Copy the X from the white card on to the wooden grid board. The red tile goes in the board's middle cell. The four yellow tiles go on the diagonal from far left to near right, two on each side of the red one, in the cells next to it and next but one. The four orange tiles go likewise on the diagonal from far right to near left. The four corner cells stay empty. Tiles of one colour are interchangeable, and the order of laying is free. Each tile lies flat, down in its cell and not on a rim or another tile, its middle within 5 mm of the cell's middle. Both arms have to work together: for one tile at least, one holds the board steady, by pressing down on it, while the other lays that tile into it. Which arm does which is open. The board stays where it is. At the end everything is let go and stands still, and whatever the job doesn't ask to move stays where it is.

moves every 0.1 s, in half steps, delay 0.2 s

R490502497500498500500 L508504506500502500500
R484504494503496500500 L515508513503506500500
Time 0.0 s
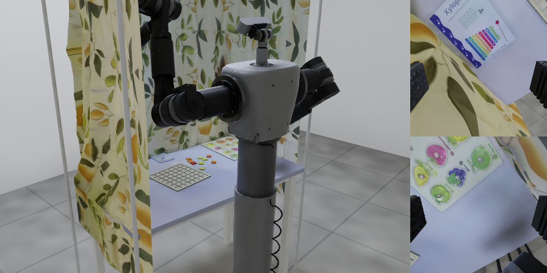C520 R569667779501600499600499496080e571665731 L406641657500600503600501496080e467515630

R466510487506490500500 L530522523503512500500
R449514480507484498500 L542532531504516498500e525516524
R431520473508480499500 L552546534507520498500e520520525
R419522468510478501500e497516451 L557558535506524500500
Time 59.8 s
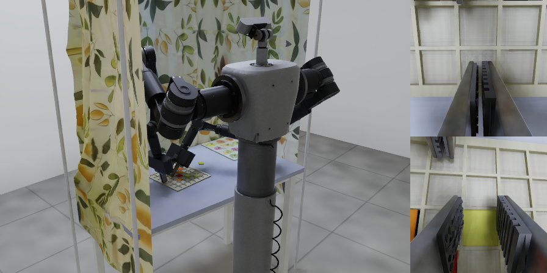C520 R456715699453580463428489569024e575673724 L452717684517597518573500431003e440562654

hold
hold
hold
hold
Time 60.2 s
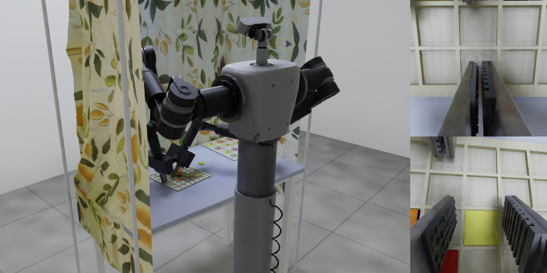C520 R456716699453580463428489569034e575673724 L452717684517597518573500431003e440562654

hold
R500488503
R499472504
R510470513500490500500
R519474524501480498500
R543480552504466493500
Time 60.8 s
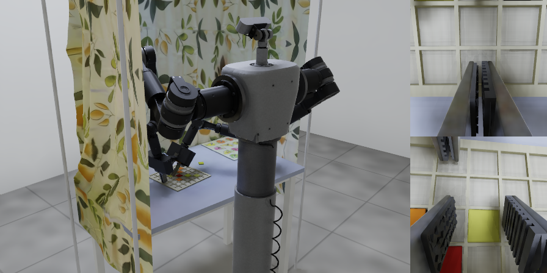C520 R458713699455581462426490566034e575672727 L452717684517597518573500431003e440562654

R564480573503452490500
R573486593506448490500
R580492600509446489500
R579498599509448492500
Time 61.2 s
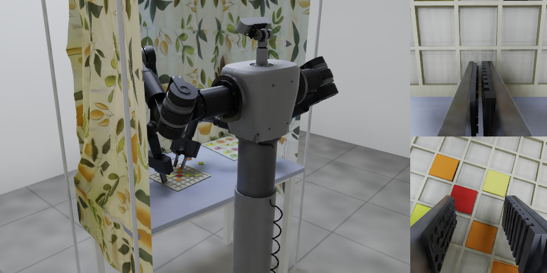C520 R471708712475584451407494536034e573665738 L452717684517597518573500431003e440562654

R577502594509450492500e496468539
R566510580508462494500e499482523
R556514564505470497500
R542518549505478497500
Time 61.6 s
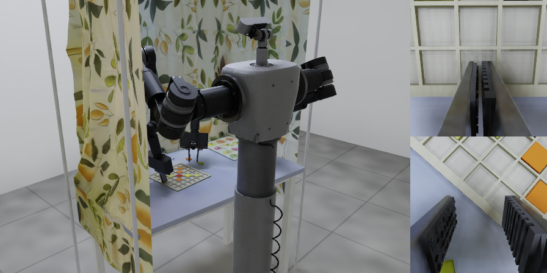C520 R488710730499588452400498499034e572658748 L452717684517597518573500431003e440562654

R530522536504488498500
R516516519501494498500
R506510508e498508487
R502506501e497508485
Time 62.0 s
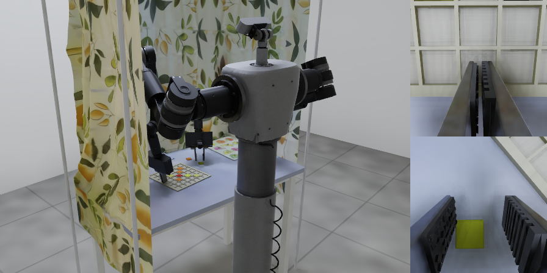C520 R495713738505589454401499488034e573657751 L452717684517597518573500431003e440562654

R495498496
hold
hold
hold
